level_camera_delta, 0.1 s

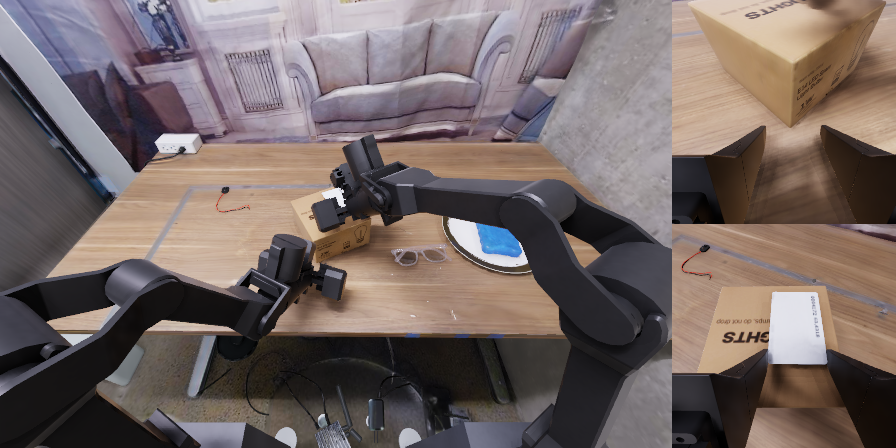R 17 429 454, -31 72 63, 90 0 44, 51. L -60 510 353, 26 58 77, 95 0 -32, 51. Camera 542, -1 73 69, 100 1 0

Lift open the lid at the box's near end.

R492499512500495500497 L500500500500500500501
